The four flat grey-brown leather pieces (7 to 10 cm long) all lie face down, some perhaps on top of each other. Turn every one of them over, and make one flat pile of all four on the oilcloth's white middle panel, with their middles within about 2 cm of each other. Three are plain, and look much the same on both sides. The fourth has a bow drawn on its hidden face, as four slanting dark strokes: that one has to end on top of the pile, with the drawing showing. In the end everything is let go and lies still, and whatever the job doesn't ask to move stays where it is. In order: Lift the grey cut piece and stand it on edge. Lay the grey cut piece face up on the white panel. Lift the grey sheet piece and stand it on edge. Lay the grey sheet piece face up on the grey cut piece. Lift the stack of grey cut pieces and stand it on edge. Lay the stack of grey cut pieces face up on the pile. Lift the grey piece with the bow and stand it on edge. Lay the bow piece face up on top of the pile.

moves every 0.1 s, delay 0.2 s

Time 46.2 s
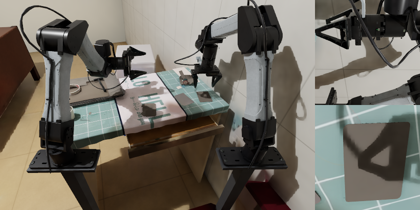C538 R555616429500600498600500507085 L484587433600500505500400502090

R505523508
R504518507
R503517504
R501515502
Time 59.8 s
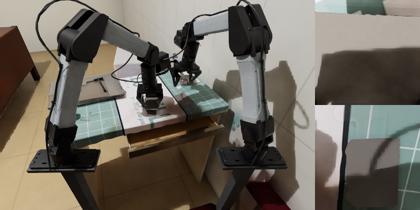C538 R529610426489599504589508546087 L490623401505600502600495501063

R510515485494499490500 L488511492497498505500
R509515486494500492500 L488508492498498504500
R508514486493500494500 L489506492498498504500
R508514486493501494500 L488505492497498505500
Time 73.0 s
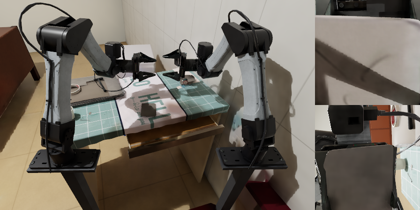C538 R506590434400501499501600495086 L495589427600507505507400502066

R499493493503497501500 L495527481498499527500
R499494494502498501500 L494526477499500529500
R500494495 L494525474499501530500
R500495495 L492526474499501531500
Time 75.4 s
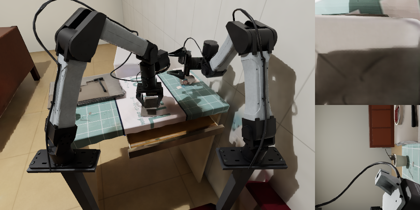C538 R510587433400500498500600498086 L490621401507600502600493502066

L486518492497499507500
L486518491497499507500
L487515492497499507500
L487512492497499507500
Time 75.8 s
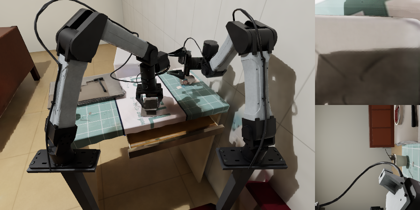C538 R510587433400500498500600498086 L490623401506600502600494502066

L487510492498499507500
L486509492498499507500
L486509492497499507500
L486509491497500507500
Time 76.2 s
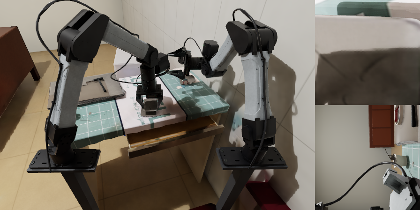C538 R510587433400500498500600498086 L490624401506600502600494502066

L489508492497500506500
L490506493497500505500
L494503495498500503500
L496500497
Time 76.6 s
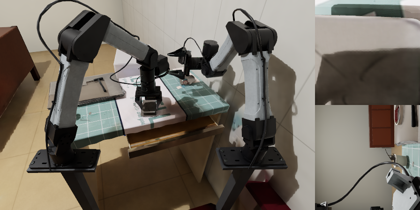C538 R510587433400500498500600498086 L488626400502600501600498503067

L498500498
hold
hold
L501498500
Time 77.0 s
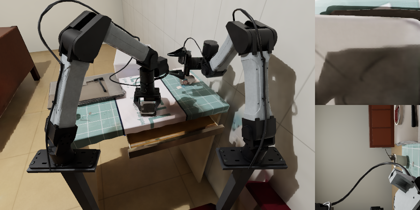C538 R510587433400500498500600498086 L487627399500600500600500503067

L501498500
L501498500
L501498500
L501498500
L501498500
L501498500
L501498500
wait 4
L501499501500500500516
L501499501500500500516
L501499501500500500510
L501499501
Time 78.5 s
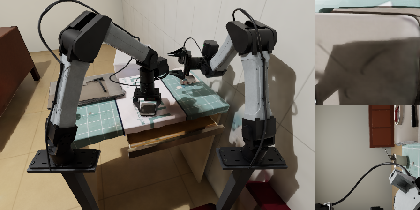C538 R510587433400500498500600498086 L487627399500600500600500503077

L502499501
L502499501
L502492501
L501485502
L501478502
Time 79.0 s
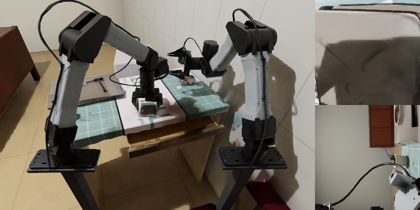C538 R510587433400500498500600498086 L487627398499600499600501503081

L501474502
L501466503504500499500
L500460504507500499500
L499453506511500500500
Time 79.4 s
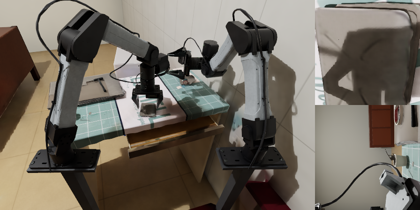C538 R510587433400500498500600498086 L487622399500600500600500503082

L499449508514499501500
L498448509515499501500
L497448510516499502500
L495465508511498503500
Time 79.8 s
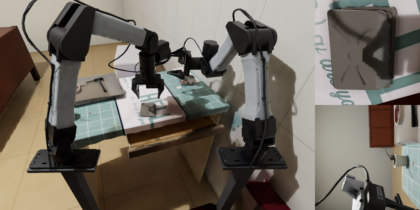C538 R510587433400500498500600498086 L488608400502600509600498502082

L495481506507498503500
L494494504503498503500
L495498504502499502500
L497498504
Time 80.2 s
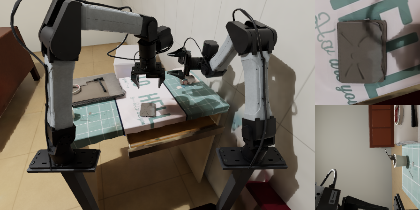C538 R510587433400500498500600498086 L488597401501598519600499502082

L499498505
L499498505
L500498504
L500499503
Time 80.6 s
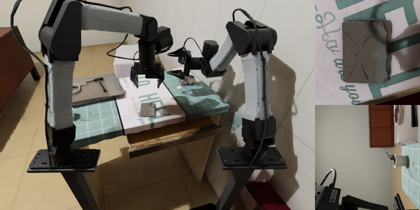C538 R510587433400500498500600498086 L487597401499598519600500502082

L501499502
L501499501
hold
hold
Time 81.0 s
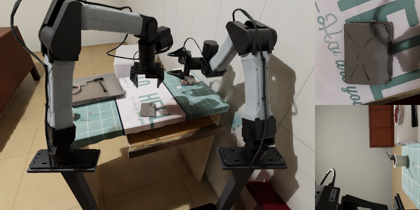C538 R510587433400500498500600498086 L487597402499598520600501503082

hold
hold
hold
hold
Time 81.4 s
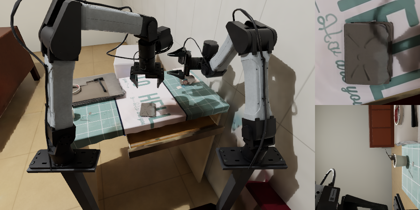C538 R510587433400500498500600498086 L487597402499598520600501503082

hold
hold
hold
hold
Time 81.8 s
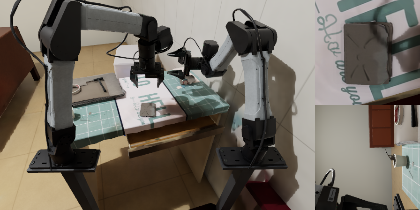C538 R510587433400500498500600498086 L487597402499598520600501503082

hold
hold
hold
hold
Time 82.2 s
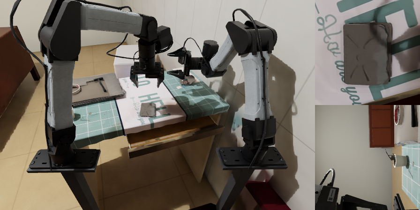C538 R510587433400500498500600498086 L487597402499598520600500503082

done
